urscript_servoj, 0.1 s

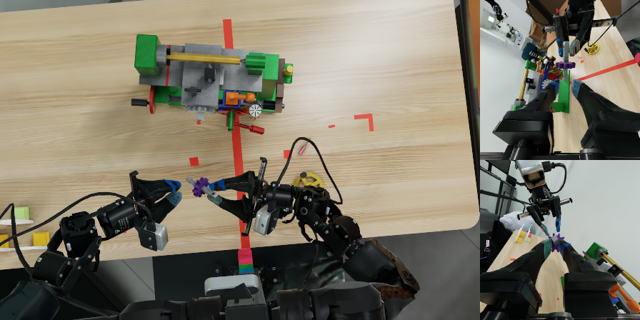R joints 4 31 -38 97 -13 23 41, 219 51 283, 21 96 19, 82 -28 49, 12. L joints 13 -93 20 117 -4 -11 -33, 228 114 283, 34 -85 -41, -70 6 -71, 21. Camera 175 0 1470, 8 -1 -100, -9 -100 0
servoj([0.0615, 0.5407, -0.6659, 1.6938, -0.2316, 0.4101, 0.7181]) # right
rq_move(223) # right
servoj([0.2257, -1.6152, 0.3524, 2.0352, -0.0671, -0.1859, -0.5730]) # left
rq_move(199) # left

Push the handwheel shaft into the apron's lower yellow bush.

rq_move(255) # right
servoj([0.2340, -1.5801, 0.3585, 1.9952, -0.0365, -0.1720, -0.6406]) # left
rq_move(197) # left
